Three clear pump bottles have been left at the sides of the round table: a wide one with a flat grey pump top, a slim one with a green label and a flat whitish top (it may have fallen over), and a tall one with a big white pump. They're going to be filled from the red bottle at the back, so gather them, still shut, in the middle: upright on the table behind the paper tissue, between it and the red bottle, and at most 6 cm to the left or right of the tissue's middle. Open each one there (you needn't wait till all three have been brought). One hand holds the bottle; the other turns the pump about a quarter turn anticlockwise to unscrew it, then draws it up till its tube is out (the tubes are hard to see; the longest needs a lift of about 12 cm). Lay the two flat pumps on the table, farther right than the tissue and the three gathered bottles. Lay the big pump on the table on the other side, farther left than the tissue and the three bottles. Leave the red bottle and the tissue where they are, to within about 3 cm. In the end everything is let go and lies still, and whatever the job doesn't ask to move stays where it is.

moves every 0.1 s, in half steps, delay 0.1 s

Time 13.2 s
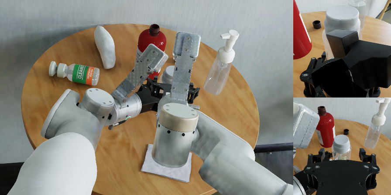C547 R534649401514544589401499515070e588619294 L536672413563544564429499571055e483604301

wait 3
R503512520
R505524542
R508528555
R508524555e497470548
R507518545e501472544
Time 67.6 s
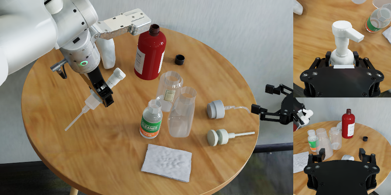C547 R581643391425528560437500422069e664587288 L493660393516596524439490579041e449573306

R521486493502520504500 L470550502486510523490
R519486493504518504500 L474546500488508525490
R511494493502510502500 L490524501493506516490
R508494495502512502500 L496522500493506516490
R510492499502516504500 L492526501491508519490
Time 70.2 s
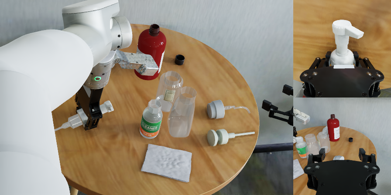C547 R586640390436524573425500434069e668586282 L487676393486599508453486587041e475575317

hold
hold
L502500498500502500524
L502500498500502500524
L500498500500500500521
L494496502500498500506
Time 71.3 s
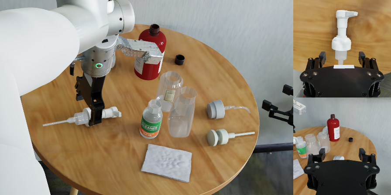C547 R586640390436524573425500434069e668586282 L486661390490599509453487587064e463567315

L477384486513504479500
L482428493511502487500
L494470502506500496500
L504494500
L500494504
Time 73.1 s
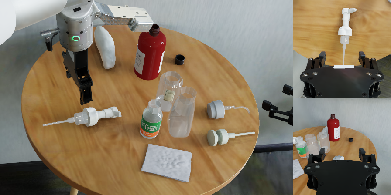C547 R586640390436524573425500434069e668586282 L483646388499599516453486587064e448558308

hold
hold
hold
hold
hold
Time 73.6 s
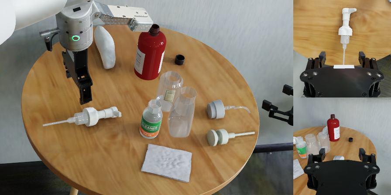C547 R586640390436524573425500434069e668586282 L483646388499599516453486587064e448558308

done
